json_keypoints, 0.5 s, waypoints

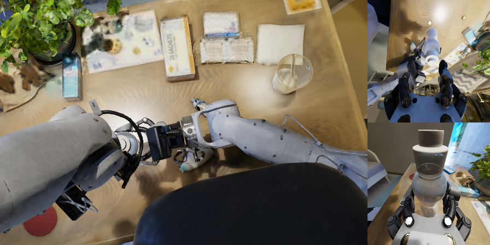R 303 140 170, 0 100 -1, 100 0 7, 72. L 279 137 285, 4 -2 -100, 84 54 3, 54. Camera 187 20 1059, 16 -4 -99, -22 -97 0
{"right": {"points": [303.6, 20.5, 170.8, 257.4, 140.3, 166.6, 349.1, 140.6, 173.2]}, "left": {"points": [274.1, 139.1, 404.7, 310.6, 156.7, 285.9, 248.3, 117.0, 283.8]}}

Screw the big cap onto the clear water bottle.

{"right": {"points": [379.0, -7.7, 174.3, 363.1, 117.9, 173.2, 442.1, 102.1, 175.6]}, "left": {"points": [273.7, 149.2, 374.3, 302.0, 175.9, 254.8, 253.9, 118.6, 254.0]}}
